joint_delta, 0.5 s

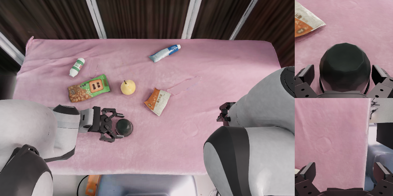R joints 0 -40 0 -153 -1 113 46, 331 -255 302, -2 -1 -100, -100 2 2, 85. L joints -17 27 17 -137 -83 115 115, 433 82 38, 0 -84 -55, -100 -1 1, 85. Camera 232 -37 851, 38 0 -93, -3 -100 -1

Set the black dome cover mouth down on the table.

L492489501491500518500470
